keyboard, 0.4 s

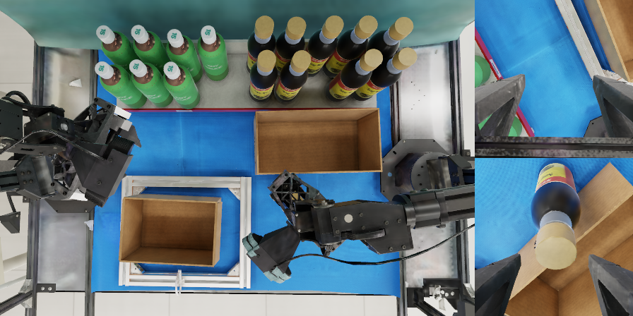R 109 608 -58, 0 100 1, -69 0 72, 54. L -205 528 29, 33 93 -14, -45 2 -89, 53. Camera 870, -2 100 6, 100 2 0

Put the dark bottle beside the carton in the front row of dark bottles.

R> d1
